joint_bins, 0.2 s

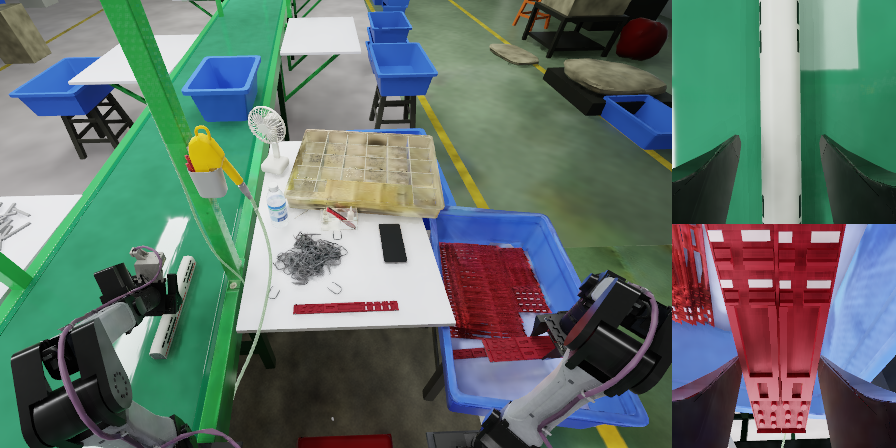R joints -48 109 69 -49 3 40, 217 -529 14, -2 -5 -100, -100 -3 2, 56. L joints 29 91 47 -1 20 20, 361 454 50, 74 1 -67, 1 -100 -1, 58. Camera -94 0 816, 69 -1 -73, -3 -100 -1

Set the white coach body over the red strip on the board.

129 127 134 120 128 129 44 128 131 127 132 128 128 174
